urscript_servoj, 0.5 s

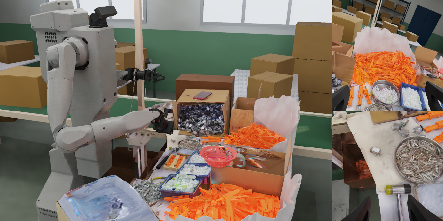R joints -18 -32 40 106 -2 -38 55, 478 22 135, 8 73 -68, 99 -13 -2, 44. L joints -42 4 2 -155 26 20 -10, 359 222 389, 100 -1 0, -1 -94 34, 89. Camera 1044 -1597 886, -32 88 -34, 94 34 0
servoj([-0.3070, -0.5654, 0.6990, 1.8504, -0.0337, -0.6686, 0.9640]) # right
rq_move(129) # right
servoj([-0.7352, 0.0658, 0.0335, -2.6983, 0.4457, 0.3562, -0.1723]) # left
rq_move(2) # left

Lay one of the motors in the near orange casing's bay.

servoj([-0.5856, -0.4736, 0.9527, 1.6358, 0.0647, -0.4215, 1.2672]) # right
